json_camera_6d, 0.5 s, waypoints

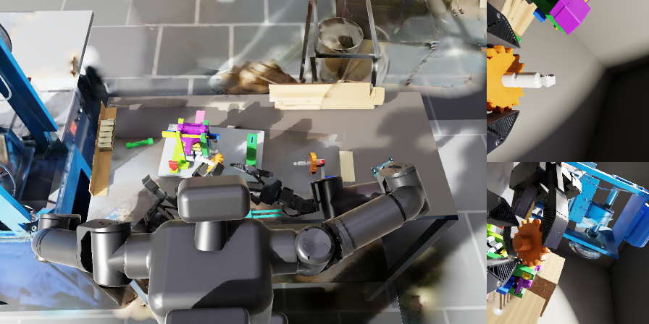R -40 33 1289, -90 -42 12, 43 -90 10, 39. L -76 -1 1281, 69 -72 1, 30 27 -91, 74. Camera 1276, 0 -52 -85
{"right": {"position": [-0.040, 0.033, 1.289], "rotation": [-0.065, -0.136, -0.989, 0.431, -0.897, 0.095], "gripper": 0.039}, "left": {"position": [-0.076, -0.001, 1.281], "rotation": [-0.657, -0.637, -0.404, 0.299, 0.272, -0.915], "gripper": 0.074}}

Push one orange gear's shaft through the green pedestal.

{"right": {"position": [-0.067, 0.019, 1.290], "rotation": [-0.062, -0.133, -0.989, 0.428, -0.899, 0.094], "gripper": 0.040}, "left": {"position": [-0.076, -0.002, 1.281], "rotation": [-0.655, -0.637, -0.406, 0.301, 0.273, -0.914], "gripper": 0.060}}
